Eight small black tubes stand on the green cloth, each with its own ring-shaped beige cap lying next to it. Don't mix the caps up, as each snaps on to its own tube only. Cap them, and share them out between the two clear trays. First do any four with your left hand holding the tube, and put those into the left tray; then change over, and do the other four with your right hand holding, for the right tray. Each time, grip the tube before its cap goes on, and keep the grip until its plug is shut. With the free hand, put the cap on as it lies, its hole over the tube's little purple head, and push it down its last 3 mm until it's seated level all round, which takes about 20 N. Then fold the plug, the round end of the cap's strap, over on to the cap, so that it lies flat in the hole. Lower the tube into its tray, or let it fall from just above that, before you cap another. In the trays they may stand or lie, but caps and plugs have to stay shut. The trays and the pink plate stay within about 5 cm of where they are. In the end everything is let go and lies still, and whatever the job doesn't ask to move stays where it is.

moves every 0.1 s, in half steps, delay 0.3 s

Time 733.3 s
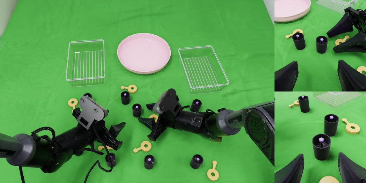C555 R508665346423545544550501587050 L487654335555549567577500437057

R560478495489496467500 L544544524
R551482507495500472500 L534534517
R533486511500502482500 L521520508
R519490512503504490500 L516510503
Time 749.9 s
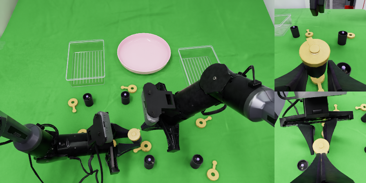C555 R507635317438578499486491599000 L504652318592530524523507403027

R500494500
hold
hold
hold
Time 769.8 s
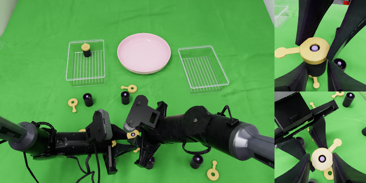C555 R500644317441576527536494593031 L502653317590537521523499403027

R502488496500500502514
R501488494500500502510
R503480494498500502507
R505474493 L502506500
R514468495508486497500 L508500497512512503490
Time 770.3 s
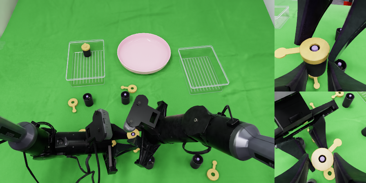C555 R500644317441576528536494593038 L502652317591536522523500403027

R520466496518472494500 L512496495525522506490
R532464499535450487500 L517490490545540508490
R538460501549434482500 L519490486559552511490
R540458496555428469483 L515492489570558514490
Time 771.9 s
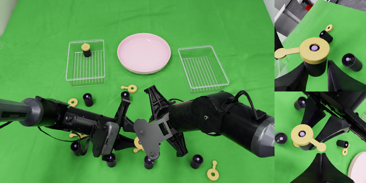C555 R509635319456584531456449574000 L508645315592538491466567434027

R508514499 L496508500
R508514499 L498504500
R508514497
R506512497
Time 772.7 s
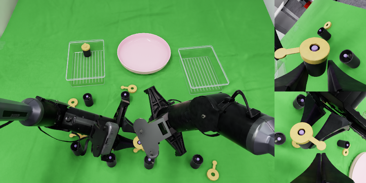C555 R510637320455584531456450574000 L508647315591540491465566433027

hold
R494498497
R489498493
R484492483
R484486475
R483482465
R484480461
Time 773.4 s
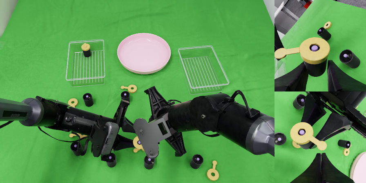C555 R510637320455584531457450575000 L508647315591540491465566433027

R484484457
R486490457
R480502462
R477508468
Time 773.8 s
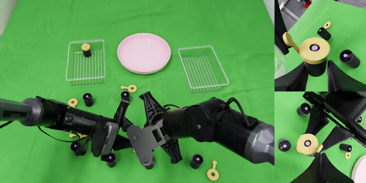C555 R507636315456585530457451576000 L508647315591540491465566433027

R480514484
R486518495
R495520509
R499524514
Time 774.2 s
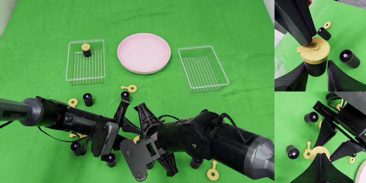C555 R504638309456585530456451576000 L508647315591540491465566433027

R500510504
R501496494 L502494496
R515472485 L503492494
R528452477 L503492494
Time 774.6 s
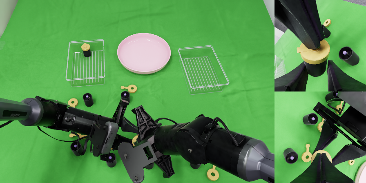C555 R502640309455584531457449574000 L507648316591541493465565433027

R536448479 L504494496
R541452488
R530468495
R516480497
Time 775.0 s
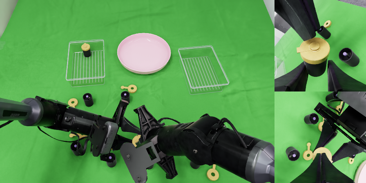C555 R504638308455584531457450575000 L507648316591540492465565432027

R506488495
R502488498
R502488498
R502488498
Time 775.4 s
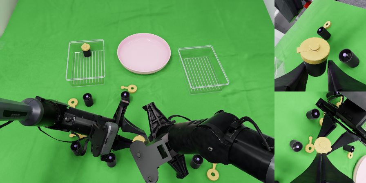C555 R509633307456585530456450575000 L507648315591540491465565433027

R502490498
R500492500
R498494500
R498496502
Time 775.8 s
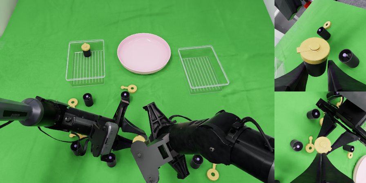C555 R509633306456585530456450575000 L507648315591540491465565433027

R498496502
hold
hold
hold
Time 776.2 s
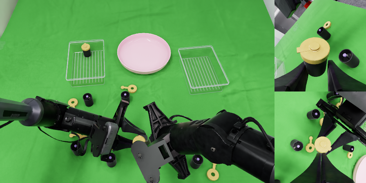C555 R509632306456585530456450575000 L507647315591540491465565433027

hold
R497500508498504500514 L498498520500492500490
R494498519496508502506 L497496536498482500490
R484498542492522505500 L489490581496460498490
R477504560489534507500 L481486620492442497490
R471508583485546509507 L465482646488426495490
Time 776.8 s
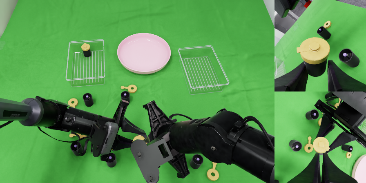C555 R509631307455584531457449575006 L507648316591540492466565432027

R469510599483554512508 L450480661485418493490
R468514607483560516509 L434480661483416491490
R470520609484562518506 L422482654481416490490
R472526609486560519508 L408486641479418488490
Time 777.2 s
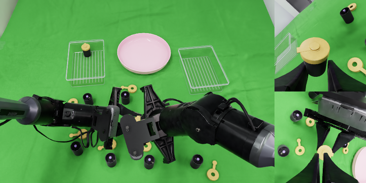C555 R504629318457583535474452584007 L504647332590540518489561421027

R472526609486560519506 L399488630477420486490
R474530609488560521508 L392490614474420482490
R476532609490560523505 L387494603474422480490
R482538606490560525508 L385498585472422476490
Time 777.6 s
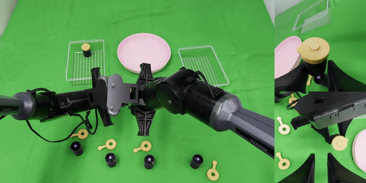C555 R499631335462583542508458590019 L492646354574542552529551419027

R484542606492558525506 L382502575470424477490
R485544604492558527508 L385506559469426473490
R487546602495558529505 L388510548469428471490
R491550597495556531507 L402512545469434471490
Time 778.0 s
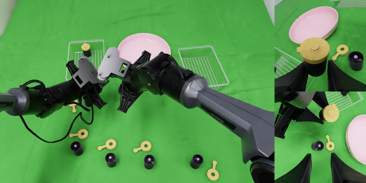C555 R494636353467581549543466584029 L475648369550547572566533433027

R495552595497556530505 L416512546471440470490
R498556593497554532508 L448510571476456478490
R500556590499554534506 L476516593481470488490
R505554578501548532506 L500524610484484495490
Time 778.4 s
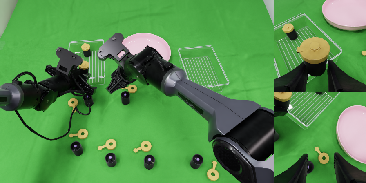C555 R492642368472578556569476568037 L460651374529556578589514457027

R506548568501542528500 L513526615484492501490
R502536548502530522500 L515536601488498503490
R501526534501522516500 L514542587490500503490
R502518518503512508500 L508556564494500503490
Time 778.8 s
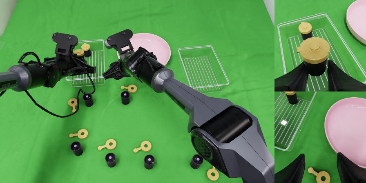C555 R493652383478574564591492541047 L455653390518563575597500477027

R501512510502504504500 L504564548
R501510506 L499554530
R498510504 L496540522
R498510504 L495518516
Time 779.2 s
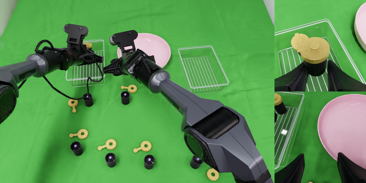C555 R493655388480572567596500529048 L458661403517567572597500477027

R498510504 L495502516
R498508504 L495494514504502502515
R500504502 L495494514504502502515
L493496513504502502510
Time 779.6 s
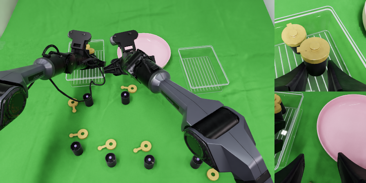C555 R493655389480572567596500529048 L459668405517569570597500477027

L491500511
L493502507
L496502504
L496498504
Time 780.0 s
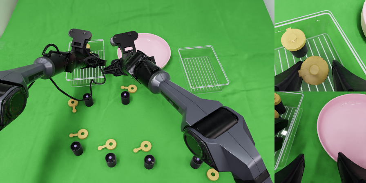C555 R493656389479571567596500530048 L459667406518568571597500476040

L498496504
L498496502
hold
hold
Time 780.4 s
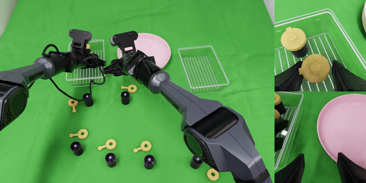C555 R493656389479571567596500530048 L459668406517568571597500476040

hold
hold
R511500505500504500500 L499492494
R523502512 L499482488
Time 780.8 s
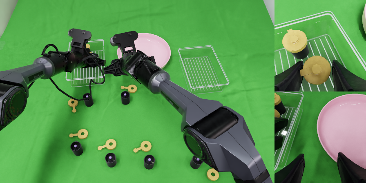C555 R493656389479571567596500529048 L459667407517568571597500476040

R534502517500508500500 L493464468
R538502519500508498500 L488444455
R525502512 L484438433506498499500
R511502505 L479440420510498499500
R502502500 L477452400512500497507
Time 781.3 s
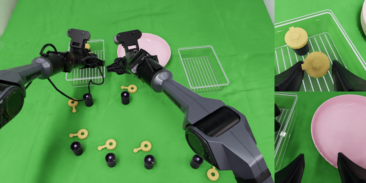C555 R497656391481571568596500527048 L458665404517568571597500476040

L480462387514500497507
L508468395517498488506
L534470407519498484500
L572472425520490478500
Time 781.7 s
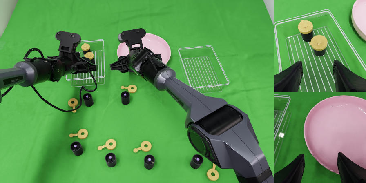C555 R499656392483571568597500525048 L454657392517566574597501477044

L593476439520484474500
L583488440516474480500
L564498434513466487500
L531512417508458497505
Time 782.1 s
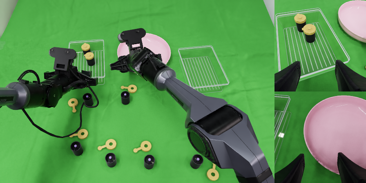C555 R499656392483571568597499525048 L459652375519556581598493481049

L505526405503454506505
L479546401495454516500
L465558403490456523500
L464568435490468521500
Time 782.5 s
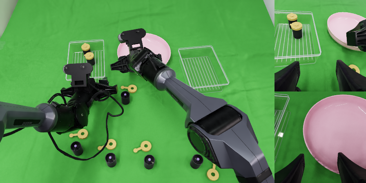C555 R499656392483571568597499525048 L470650365507547588599487499053

L469572465493480517500
L479562490495490509500
L490548501
L498526504
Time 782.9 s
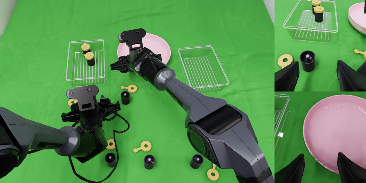C555 R499656392483571568597499525048 L466658352482549585598497522054

L504512504
L504504504
L504502504
L504502504
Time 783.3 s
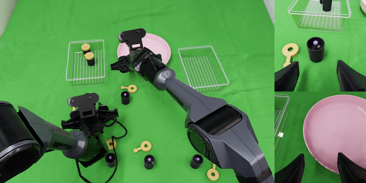C555 R499656392483571568597499525048 L464665351478550584597501525054

L506502501
L504502502
hold
hold
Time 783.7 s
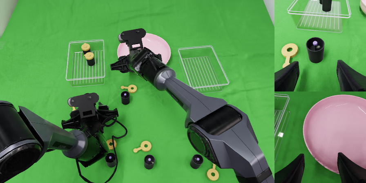C555 R499656392483571568597499525048 L464666351478550584597500525054

hold
hold
L499504506
L495508514
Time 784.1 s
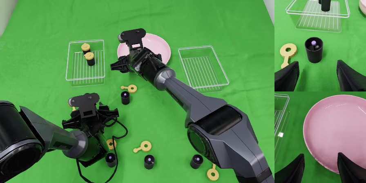C555 R499656392483571568597499525048 L465666352479550584597500525054

L489518529
L484526540
L485534537498498500492
L489538529496498500492
L495534516496500498495
L501526506494500499500
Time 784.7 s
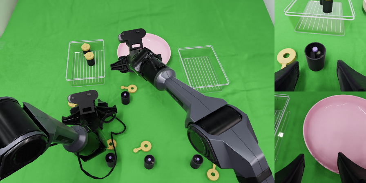C555 R499656392483571568597499525048 L462668357478549584597500525052

L502516502
L504510500
L502510496496500498467
L501510494496502498467
